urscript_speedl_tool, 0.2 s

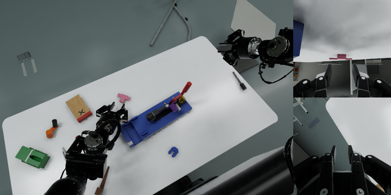R 316 641 551, -36 71 60, -17 59 -79, 29. L -128 809 363, 21 52 83, -97 0 24, 45. Camera 847, 0 89 45, 100 0 0

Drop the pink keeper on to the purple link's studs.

speedl(in_tool([0.000, 0.000, 0.000, 0.00, 0.00, 0.00]), a=5) # right
rq_move(168) # right
speedl(in_tool([-0.002, -0.005, 0.066, 0.00, 0.00, 0.00]), a=5) # left
rq_move(122) # left
